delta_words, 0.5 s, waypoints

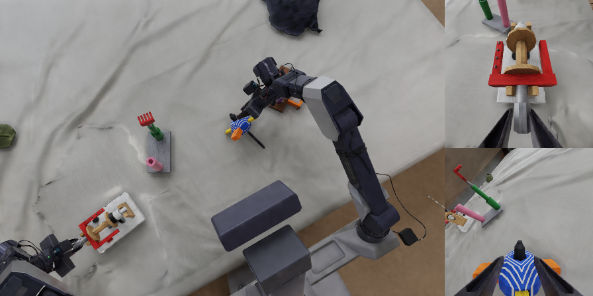R 68 966 339, -62 76 -18, 36 48 80, 45. L -456 962 -102, 27 92 27, 62 4 -79, 21. Camera 1070, 0 98 21, 100 0 0

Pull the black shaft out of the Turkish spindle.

R right 0 tipaway 0 close 1 L right 1 down 1 tipaway 0 open 23
